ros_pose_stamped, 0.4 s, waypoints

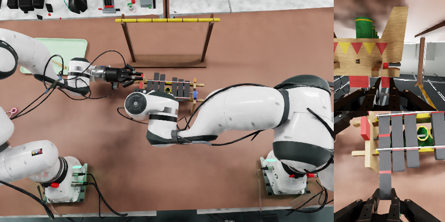R 240 121 135, 25 1 -97, -11 -99 -4, 27. L 445 150 149, -10 -99 0, 99 -10 0, 20. Camera -90 16 1039, 36 1 -93, -3 -100 -2
right_pose: {position: {x: 0.2397, y: 0.1211, z: 0.1354}, orientation: {x: -0.991, y: 0.055, z: -0.124, w: 0.012}}
right_gripper: {position: 0.0267}
left_pose: {position: {x: 0.4447, y: 0.1504, z: 0.1494}, orientation: {x: 0.524, y: 0.476, z: -0.525, w: 0.473}}
left_gripper: {position: 0.0196}

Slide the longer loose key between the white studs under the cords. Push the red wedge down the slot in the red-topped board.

right_pose: {position: {x: 0.2379, y: 0.1223, z: 0.1347}, orientation: {x: -0.991, y: 0.054, z: -0.123, w: 0.010}}
right_gripper: {position: 0.0000}
left_pose: {position: {x: 0.4447, y: 0.1503, z: 0.1495}, orientation: {x: 0.524, y: 0.476, z: -0.525, w: 0.473}}
left_gripper: {position: 0.0000}
